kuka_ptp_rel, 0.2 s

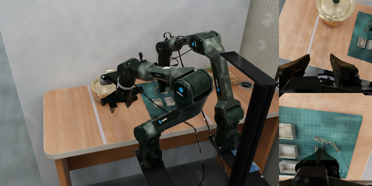R joints 16 120 -84 -1 58 -75, 387 -34 15, 0 1 -100, 100 4 0, 1. L joints 26 51 -29 -6 52 13, 168 219 112, 37 10 -92, 27 -96 0, 60. Camera -690 379 734, 81 -23 -54, -27 -96 0

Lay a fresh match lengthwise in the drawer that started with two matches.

R: PTP_REL {A1 -0.29, A2 -2.35, A3 0.27, A4 0.18, A5 -0.13, A6 0.22}
R: GRIP(0.0)
L: GRIP(60.2)
